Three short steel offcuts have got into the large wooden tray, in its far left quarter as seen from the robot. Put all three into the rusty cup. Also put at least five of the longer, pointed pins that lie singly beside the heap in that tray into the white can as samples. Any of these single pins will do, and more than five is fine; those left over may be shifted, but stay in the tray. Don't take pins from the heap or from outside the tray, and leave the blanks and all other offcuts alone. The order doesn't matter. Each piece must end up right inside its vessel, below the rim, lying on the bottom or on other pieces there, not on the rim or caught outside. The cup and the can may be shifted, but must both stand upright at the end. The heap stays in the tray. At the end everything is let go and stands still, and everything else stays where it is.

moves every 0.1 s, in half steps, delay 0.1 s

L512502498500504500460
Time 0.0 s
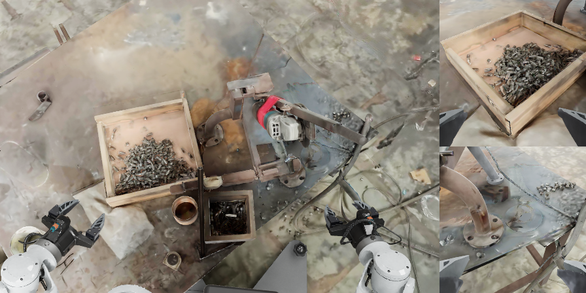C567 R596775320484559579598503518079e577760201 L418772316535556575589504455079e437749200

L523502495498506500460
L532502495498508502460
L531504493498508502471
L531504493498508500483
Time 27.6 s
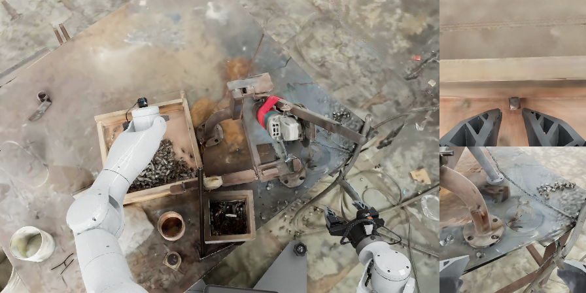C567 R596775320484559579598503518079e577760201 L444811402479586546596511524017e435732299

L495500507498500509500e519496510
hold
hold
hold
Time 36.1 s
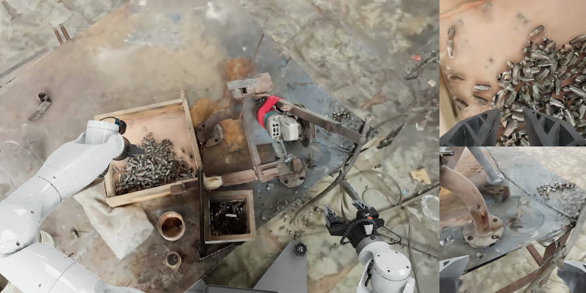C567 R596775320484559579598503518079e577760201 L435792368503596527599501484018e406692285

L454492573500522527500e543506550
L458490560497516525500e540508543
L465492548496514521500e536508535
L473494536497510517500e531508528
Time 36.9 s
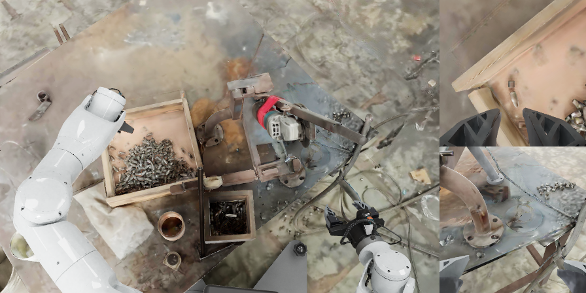C567 R596775320484559579598503518079e577760201 L422788386483595526590526464018e418694298

hold
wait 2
L499516504e505508505
L493548516503498497500e517528515
L487586527507496496500e527550521
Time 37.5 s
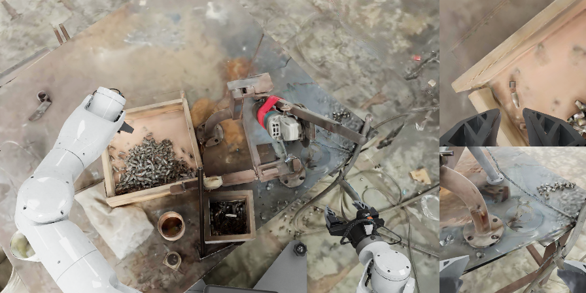C567 R596775320484559579598503518079e577760201 L422791387484595527590525465018e419696299

L479608525510498498500e533566522
L481604516508500498500e532566516
L483572506504500499500e522546508
L490532500e509520502
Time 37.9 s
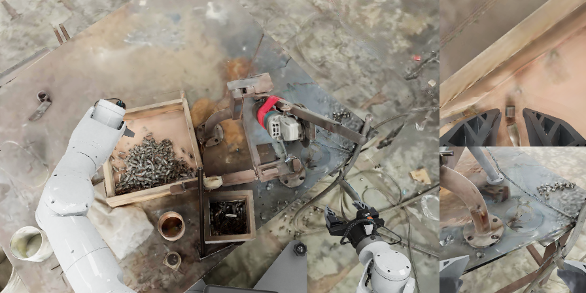C567 R596775320484559579598503518079e577760201 L419809392486594532591525467018e425707303

L496506501
hold
hold
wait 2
L500500500502500500487
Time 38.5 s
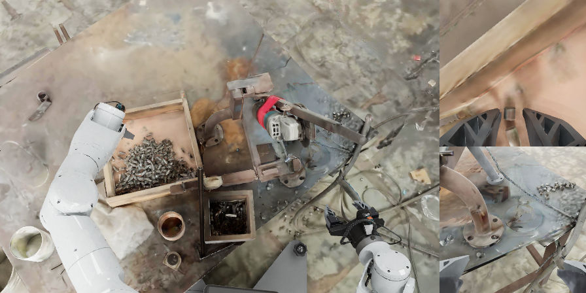C567 R596775320484559579598503518079e577760201 L419812392486593533591525467018e426709303

L500500500500500500487
L500500500500498500494
hold
hold
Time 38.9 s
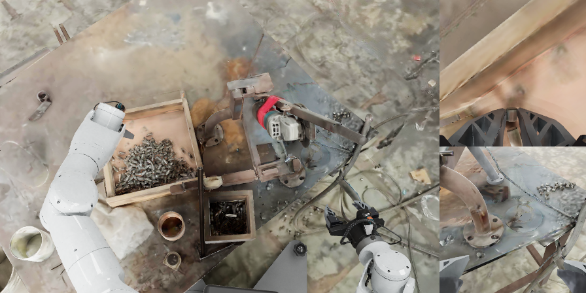C567 R596775320484559579598503518079e577760201 L418811392485593533591526468009e426709303

hold
L503482493
L505462487
L510436481
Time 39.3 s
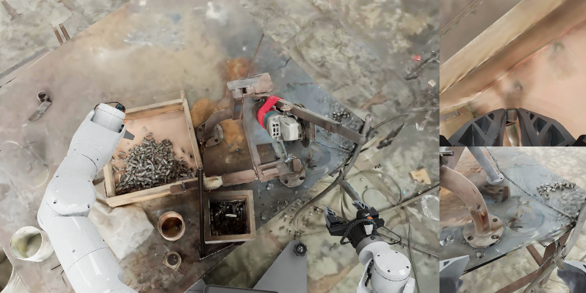C567 R596775320484559579598503518079e577760201 L419810391485593533591526468009e424707302

L516422478
L524426470
L529438463
L536450456e466458466
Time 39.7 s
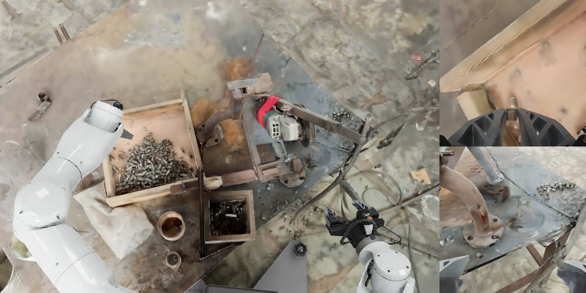C567 R596775320484559579598503518079e577760201 L421797385484593533591526468009e415699296

L537452453e471460469
L521472473
L506490491
hold
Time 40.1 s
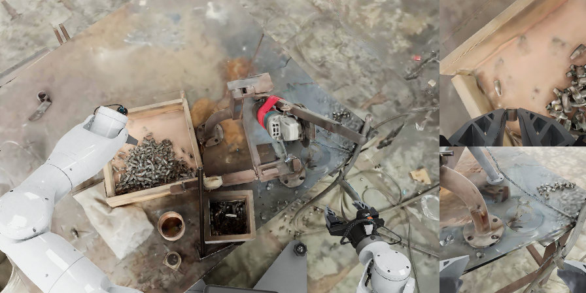C567 R596775320484559579598503518079e577760201 L426789378486593533591526468009e410693290

hold
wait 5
L508500498500504500500e500496500
L527498492500516498500e497488497
L555494478501532496500e494474491
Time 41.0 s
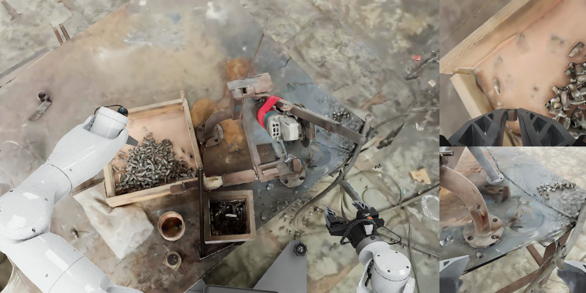C567 R596775320484559579598503518079e577760201 L428789378486593533590526465009e410692290

L579494457501544494500e492464483
L593498427494554493500e489458478
L602504393490562490500e488454474
L603508360485566487500e487452466
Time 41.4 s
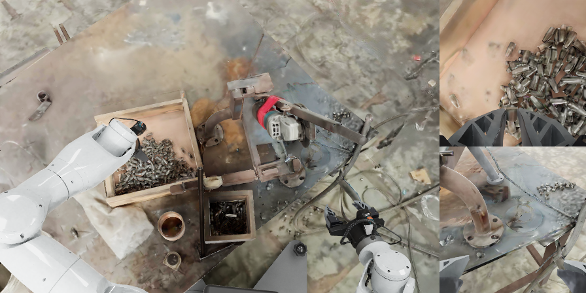C567 R596775320484559579598503518079e577760201 L444789367503594534575520437009e408685286

L595510331479566486500e486456464
L583504315475564487500e488462462
L569498314473558487500e488468464
L554494331475550487500e489474468
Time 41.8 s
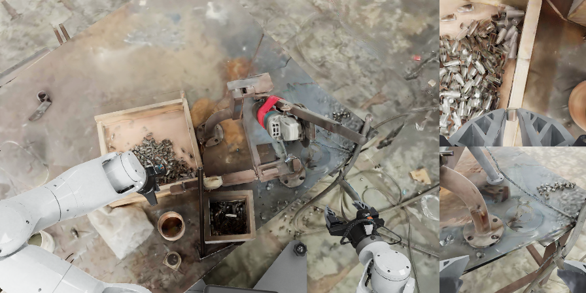C567 R596775320484559579598503518079e577760201 L463790332523596512538502408009e406677280

L537492367481538490500e492482473
L521494418489522494500e494490483
L509496467495508497500e498496492
L503498495
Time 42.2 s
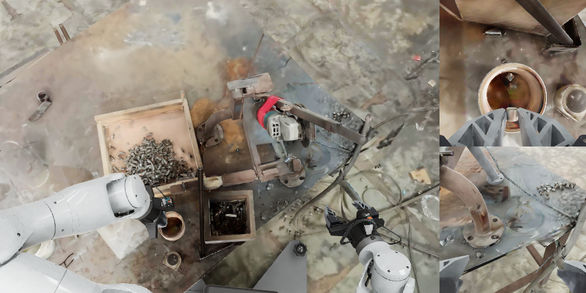C567 R596775320484559579598503518079e577760201 L469789309530595495517489402009e404674275

hold
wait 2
L500508500e503502505
L504526501e511508524
L509552502500500502500e520518545
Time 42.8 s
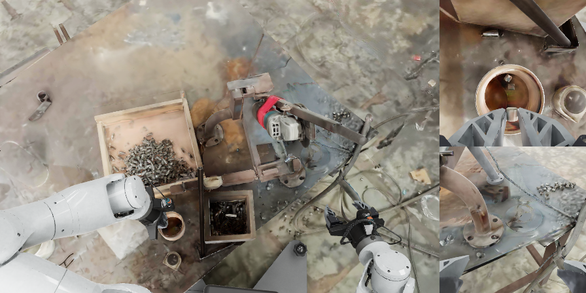C567 R596775320484559579598503518079e577760201 L470790309531595495516489402009e405675276

L518568496e527530558
L524574489e529538559
L525566484e525540552
L519546486e517530533
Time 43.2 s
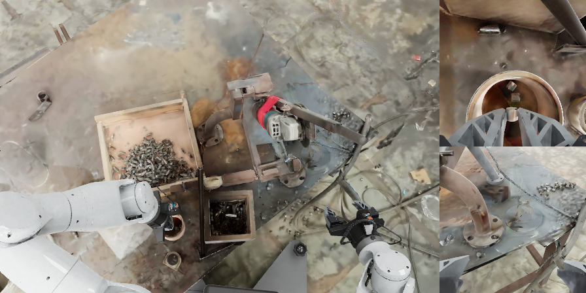C567 R596775320484559579598503518079e577760201 L473803309530595496516490402009e409679285

L510522492e507514515
L504506499
hold
hold
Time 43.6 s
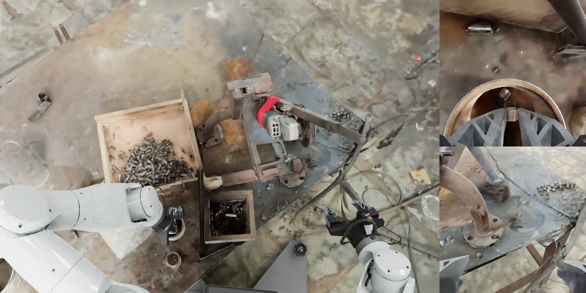C567 R596775320484559579598503518079e577760201 L475807308530595495516490402009e411682289

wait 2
L500500500500500498510
L500500500500500498510
L492482502500500500508
L486462501
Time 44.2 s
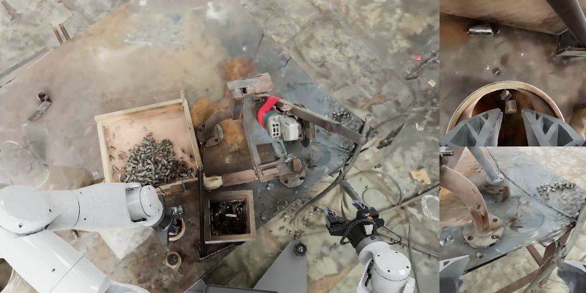C567 R596775320484559579598503518079e577760201 L475806308530595494516489402017e410682288

L483440506
L481430506
L460434506
L442442504
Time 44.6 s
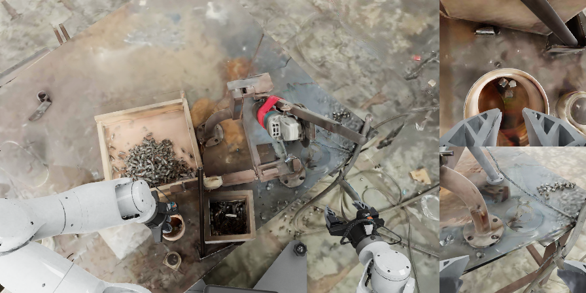C567 R596775320484559579598503518079e577760201 L471795308530595494516489402018e406676280

L460468504
L489488504
hold
hold
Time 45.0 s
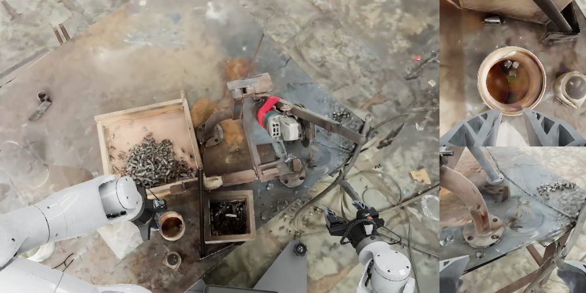C567 R596775320484559579598503518079e577760201 L465790309530595495516489402018e403673272

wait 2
L488504511503502503500e506494507
L452514543509508512500e520480524
L406524585515516523500e541466547
L372524619519524533500e561460567
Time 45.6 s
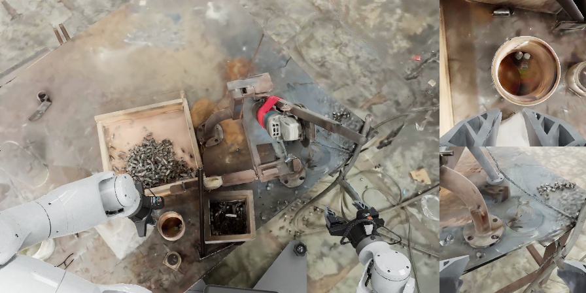C567 R596775320484559579598503518079e577760201 L459791315525597498512495401018e406671275

L362512642521534541500e581462581
L375498653519544541500e594472586
L408484652517550539500e599486583
L441478637511550534500e595498572
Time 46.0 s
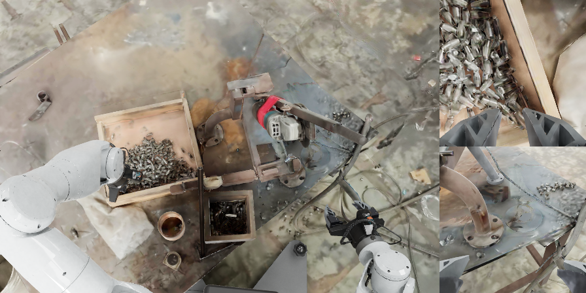C567 R596775320484559579598503518079e577760201 L435792343501600509483509402018e421664290

L474480608506542527500e579506555
L488488568504526518500e550508534
L498498527501510506500e521504514
L499502504
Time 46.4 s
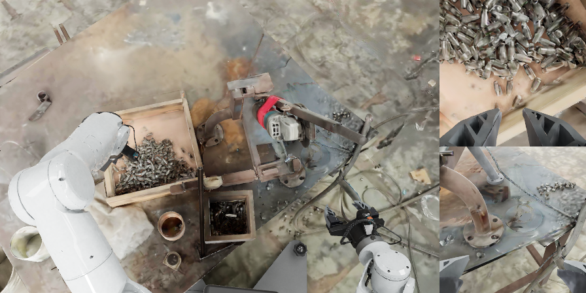C567 R596775320484559579598503518079e577760201 L429788362488598515458509410018e435664299

hold
hold
hold
L496530509504500501500e502520512
L488594523513498505500e504568536
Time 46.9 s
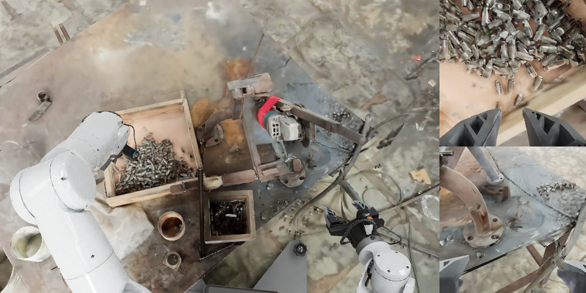C567 R596775320484559579598503518079e577760201 L429789363488598516458509410018e436666301

L480646521518498508500e504606548
L482632502513500505500e504596536
L488566492e501550516
L496516499
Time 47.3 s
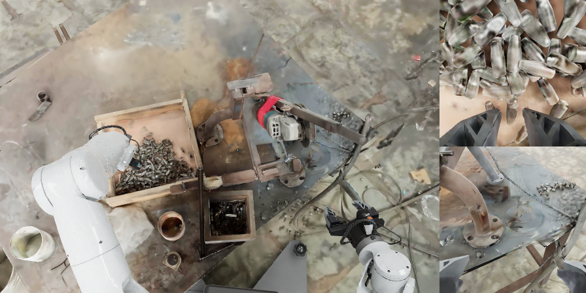C567 R596775320484559579598503518079e577760201 L426811366484595526458517411018e436680307

hold
hold
hold
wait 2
L500500500500500500487
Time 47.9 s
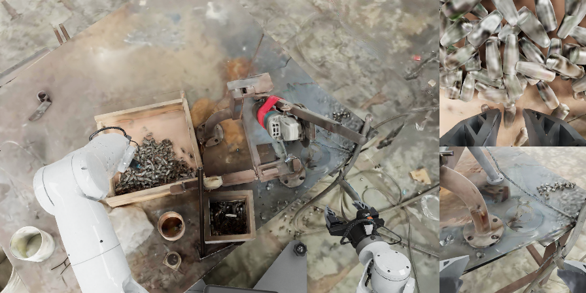C567 R596775320484559579598503518079e577760201 L426812366484595526458518411018e437681307

L500500500500500500487
L500500500500500500494
hold
hold
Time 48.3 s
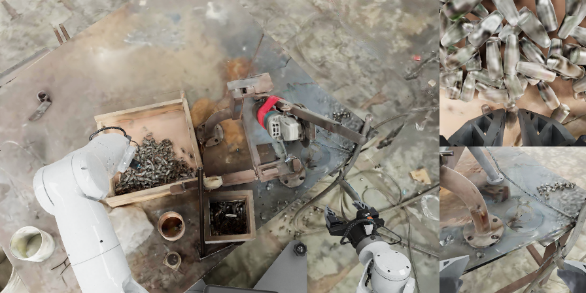C567 R596775320484559579598503518079e577760201 L426812366484595526458518411009e436681307

hold
L503480495
L506462489
L511436483
L512422479
L504426472
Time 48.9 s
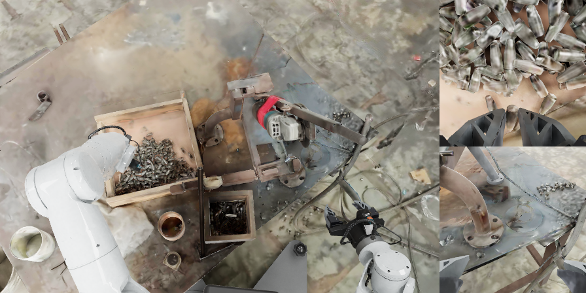C567 R596775320484559579598503518079e577760201 L427803363484595526458517411009e435674304

L493438465
L476448456
L466452454
L476472472
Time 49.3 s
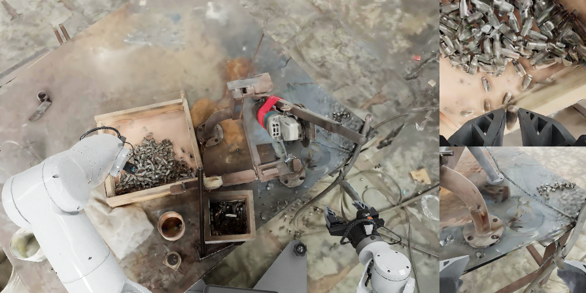C567 R596775320484559579598503518079e577760201 L425792356484595526458517411009e433663297

L492490490
hold
hold
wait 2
L488498492498496500491e500498498
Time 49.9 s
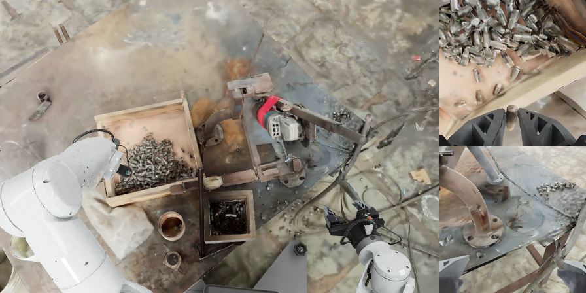C567 R596775320484559579598503518079e577760201 L423789354484595526458518411009e431659294

L454498475494486501491e494496493
L411496447488470501491e484492483
L375492420485456497491e474490473
L358486397485446495491e468488466
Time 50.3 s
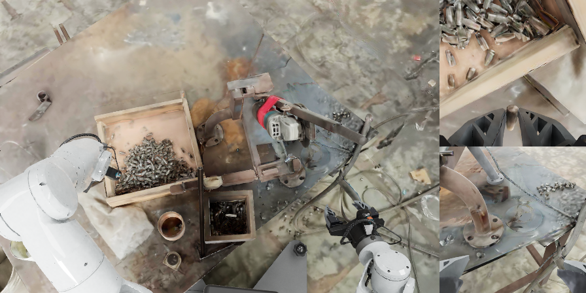C567 R596775320484559579598503518079e577760201 L412789346481597518471512405009e429658292

L353482378484440493491e465488460
L365480365485438489491e462490457
L381480362489438488492e464492455
L402480365491442488491e466494456
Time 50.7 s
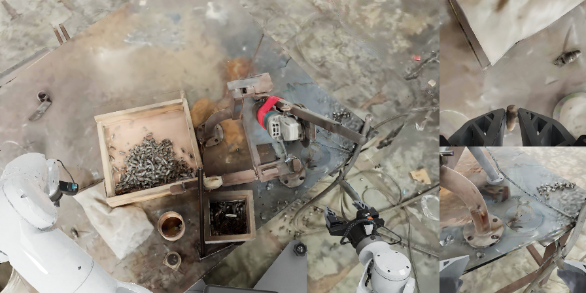C567 R596775320484559579598503518079e577760201 L385786321485599500513502401009e422656284

L423482379495450487491e469496460
L442484400498458488492e474498465
L459488423500468490491e482500473
L476492454501480494492e488500484
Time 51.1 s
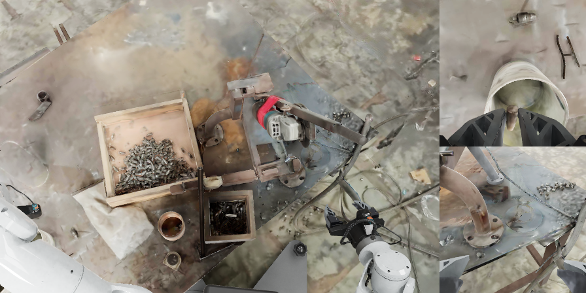C567 R596775320484559579598503518079e577760201 L372783298496600493545495411009e417656277

L490496480500492498491e496500493
hold
hold
hold
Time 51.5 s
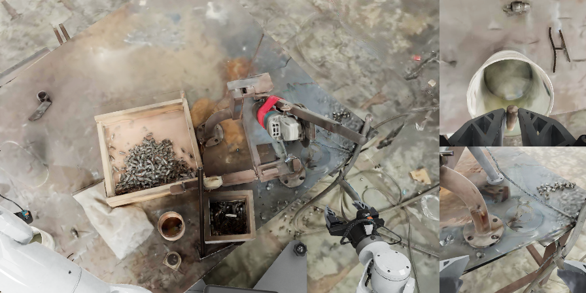C567 R596775320484559579598503518079e577760201 L370782294499600493550494414009e415657275

hold
L501532504e487522507
L500606502500502500492e456574515
L499660486e435614514
L503638475498498498492e447600503
L499564486e478548501
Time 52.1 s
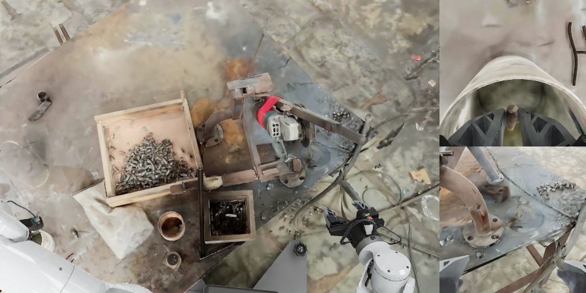C567 R596775320484559579598503518079e577760201 L370803293499600493549495413009e408669277

L498514500
L497500503
hold
hold
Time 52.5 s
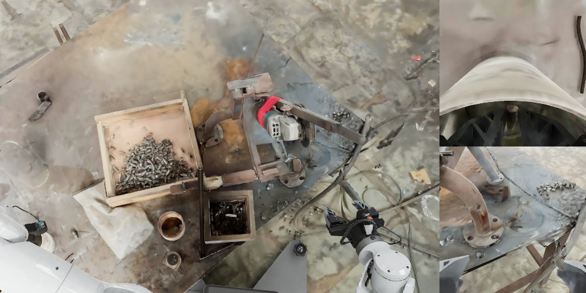C567 R596775320484559579598503518079e577760201 L370808292499600493550494414009e405674277

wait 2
L498500500500500500514
L500498500500500500511
L500466502500500500508
L503432503
L500402508
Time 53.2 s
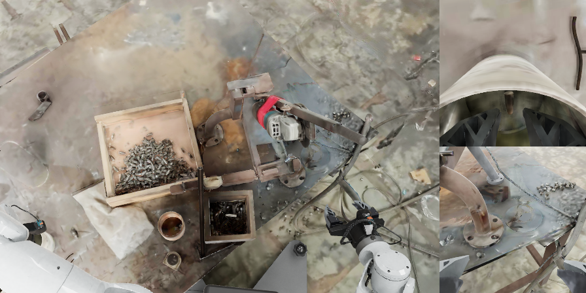C567 R596775320484559579598503518079e577760201 L369804293499600493550494413019e407671277

L501390506
L508412517
L516438525
L525458533
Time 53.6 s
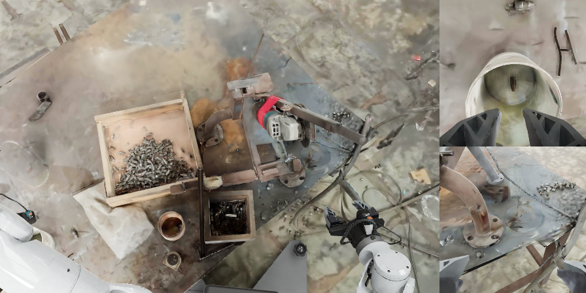C567 R596775320484559579598503518079e577760201 L370785295498600493550494413019e415658277

L527462541
L520478528
L508492510
hold
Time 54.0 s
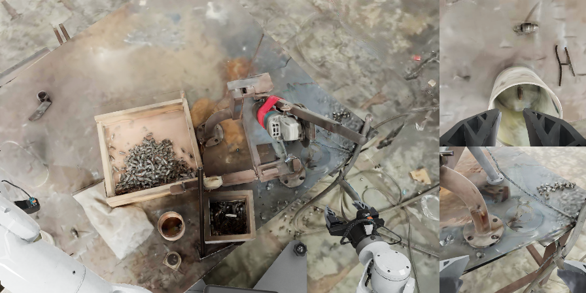C567 R596775320484559579598503518079e577760201 L374779301498600493550495413019e419654277

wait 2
L497496517500502502500e506502507
L495488564504514507500e521504530
L502480633509532514500e544512562
L534484689511546514500e563526587
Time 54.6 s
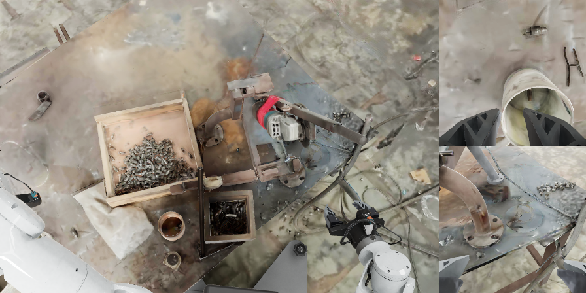C567 R596775320484559579598503518079e577760201 L374778310495600495544498410019e422655281

L585508719510556510500e576544600
L643540721509562502500e583564601
L693570694507560492500e583578593
L711588647503552485500e577582576
